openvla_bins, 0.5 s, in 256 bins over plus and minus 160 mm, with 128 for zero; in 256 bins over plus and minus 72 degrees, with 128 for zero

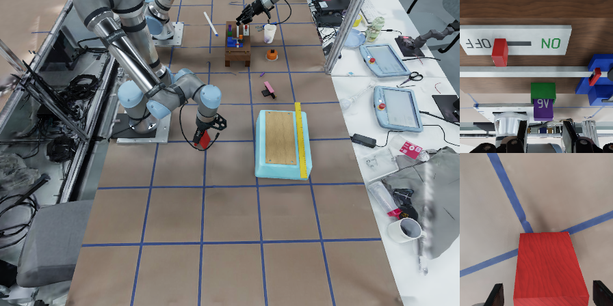R -138 -85 1122, -23 40 89, -35 82 -46, 88. L 50 -773 1391, -78 29 55, -2 87 -49, 39. Camera 997, -1 -49 -87

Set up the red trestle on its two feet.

128 128 128 128 129 128 104 128 128 128 128 128 128 113
